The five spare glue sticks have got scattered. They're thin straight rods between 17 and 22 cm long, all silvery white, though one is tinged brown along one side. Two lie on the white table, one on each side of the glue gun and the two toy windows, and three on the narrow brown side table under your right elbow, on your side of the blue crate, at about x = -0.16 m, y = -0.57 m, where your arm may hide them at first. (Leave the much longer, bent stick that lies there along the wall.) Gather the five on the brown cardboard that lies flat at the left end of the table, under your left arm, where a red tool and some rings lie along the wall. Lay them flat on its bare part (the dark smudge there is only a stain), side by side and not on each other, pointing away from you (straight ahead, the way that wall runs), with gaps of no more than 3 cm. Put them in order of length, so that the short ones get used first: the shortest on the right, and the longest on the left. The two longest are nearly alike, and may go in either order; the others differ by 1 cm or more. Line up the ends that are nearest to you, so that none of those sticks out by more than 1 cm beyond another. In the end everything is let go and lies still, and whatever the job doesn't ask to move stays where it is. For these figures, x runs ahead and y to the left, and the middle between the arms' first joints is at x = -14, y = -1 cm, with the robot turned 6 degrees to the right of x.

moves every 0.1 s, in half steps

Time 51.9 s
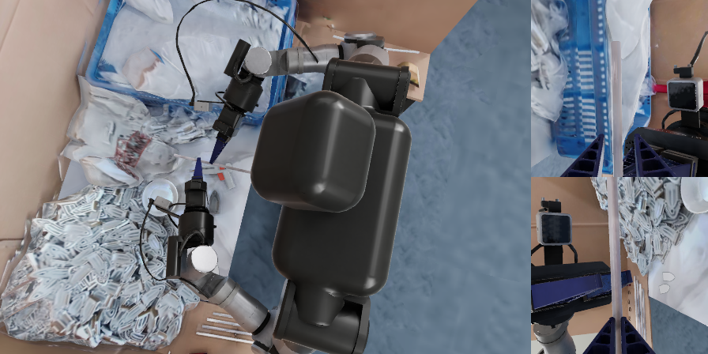C580 R461759303449529419507595530007e559731364 L454759306491529595507405530025e507743195

hold
hold
hold
L501500502500500500475
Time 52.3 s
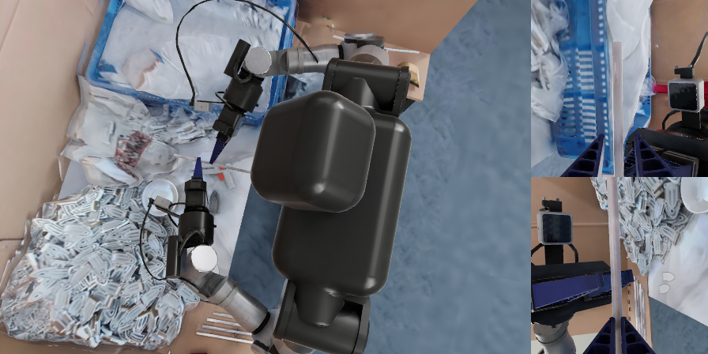C580 R461759303449529419507595530007e559731364 L454759306491529595507405530018e507743196

L500500500500500500475
L500500500500500500488
L500498500500500500494
L500498500500500500494
L500498500500500500494
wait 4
R501500502502500499516
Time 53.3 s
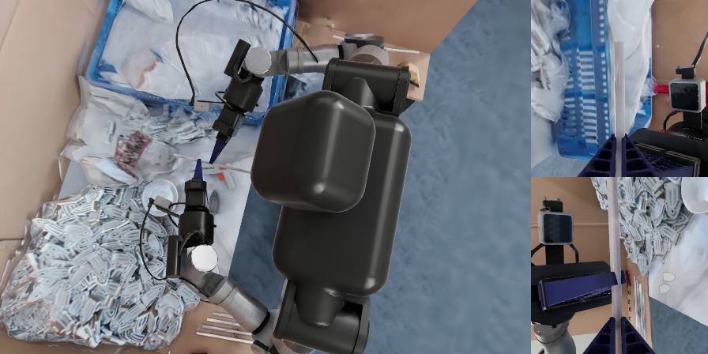C580 R461759303449529419507595530008e559731364 L454760306491529595507405530006e507743195

R501500502502500499516
R507496508500500500511 L502494480
R511492515 L502492460
R521486535 L510508415488498502494
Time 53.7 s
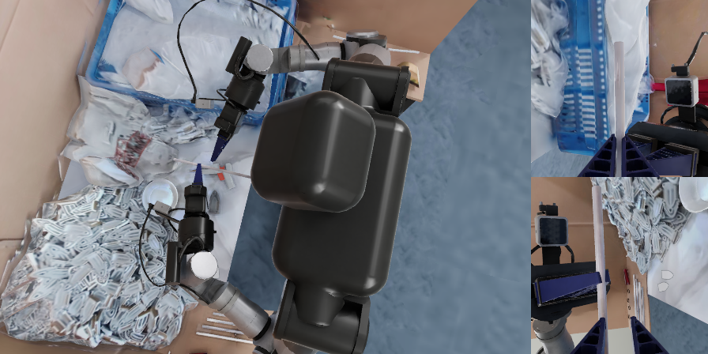C580 R463758305449529419507595530021e561729365 L454758300491530595507405531006e509741191

R530482550 L517522384480496504494
R534482557 L523540374475492506494
R534480557 L526552377471492507494
R534480557 L528556379468492505494
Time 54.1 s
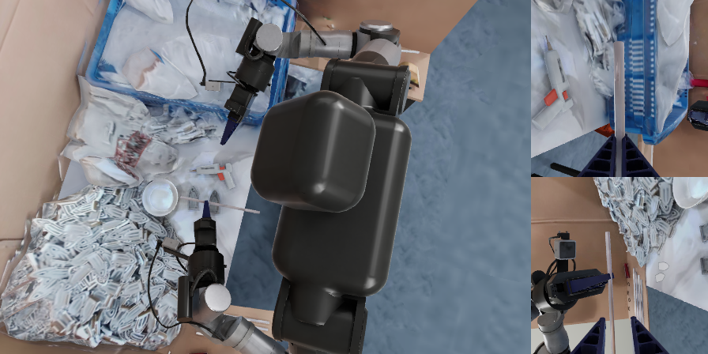C580 R470754316449529419507595530021e567725368 L459766275485547587509413548006e520733175

R532482557 L526556377468492505494
R528486550 L526554377468492505494
R523488543 L524554378466492506494
R517490528 L521554377466494506494
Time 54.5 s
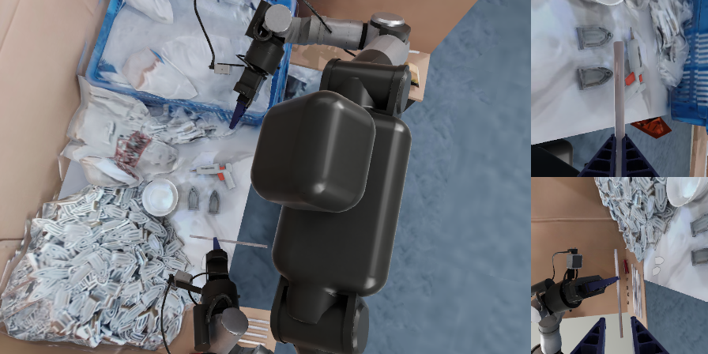C580 R476751325449529419507595530021e570721370 L464777250478565573510427568006e532722165

R510494518 L519554375464494505494
R504498507 L514554373462496505494
L512552375462498505494
L505552373459498504494
